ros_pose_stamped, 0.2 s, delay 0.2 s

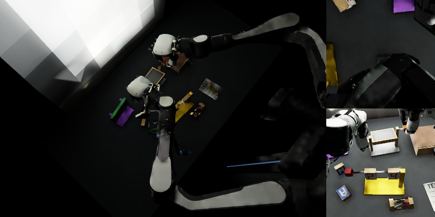R 561 -61 102, -7 58 -81, 99 11 0, 17, tips -48 -93 64, -48 -50 69, -30 -74 2, -42 -74 -12, -52 -71 -29. L 521 107 88, 2 -26 -97, 100 7 0, 17, tips 12 -90 76, 12 -47 77, 18 -73 14, 36 -72 6, 55 -70 -2. Camera 239 317 1011, 19 -21 -96, -76 -65 0
right_pose: {position: {x: 0.5611, y: -0.0615, z: 0.1016}, orientation: {x: -0.636, y: -0.708, z: -0.203, w: 0.229}}
right_gripper: {position: 0.0168}
right_thumb: {thumb_x: -0.0482, thumb_y: -0.0927, thumb_z: 0.0642}
right_index: {index_x: -0.0480, index_y: -0.0496, index_z: 0.0687}
right_middle: {middle_x: -0.0299, middle_y: -0.0744, middle_z: 0.0022}
right_ring: {ring_x: -0.0416, ring_y: -0.0736, ring_z: -0.0115}
right_little: {little_x: -0.0522, little_y: -0.0713, little_z: -0.0294}
left_pose: {position: {x: 0.5211, y: 0.1066, z: 0.0885}, orientation: {x: 0.676, y: 0.725, z: -0.089, w: 0.098}}
left_gripper: {position: 0.0166}
left_thumb: {thumb_x: 0.0117, thumb_y: -0.0905, thumb_z: 0.0760}
left_index: {index_x: 0.0117, index_y: -0.0468, index_z: 0.0771}
left_middle: {middle_x: 0.0184, middle_y: -0.0730, middle_z: 0.0145}
left_ring: {ring_x: 0.0364, ring_y: -0.0723, ring_z: 0.0056}
left_little: {little_x: 0.0553, little_y: -0.0704, little_z: -0.0018}

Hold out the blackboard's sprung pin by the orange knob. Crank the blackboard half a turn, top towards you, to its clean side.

right_gripper: {position: 0.0000}
right_thumb: {thumb_x: -0.0482, thumb_y: -0.0928, thumb_z: 0.0642}
left_pose: {position: {x: 0.5257, y: 0.1083, z: 0.0682}, orientation: {x: 0.673, y: 0.728, z: -0.087, w: 0.096}}
left_gripper: {position: 0.0000}
